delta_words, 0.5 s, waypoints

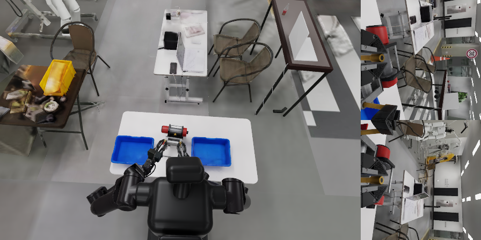R 27 1339 556, -17 12 98, 99 1 17, 15. L -90 1342 574, 43 23 87, 90 1 -44, 15. Camera 1605, 2 87 49, 100 -2 0

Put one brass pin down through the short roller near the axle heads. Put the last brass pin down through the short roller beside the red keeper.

R down 14 tipaway 0 close 15 L down 13 tipaway 0 close 15
